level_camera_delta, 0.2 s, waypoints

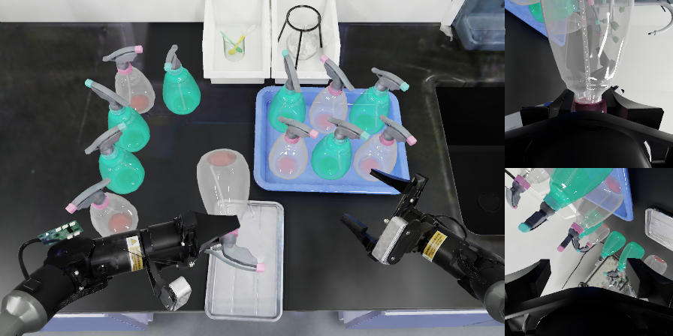R 202 683 274, -67 29 68, -39 64 -66, 86. L -32 619 195, 92 24 30, 22 -97 9, 31. Camera 860, 1 90 44, 100 -1 0

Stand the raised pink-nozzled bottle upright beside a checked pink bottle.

R580540550458532535500 L440460600478476486469
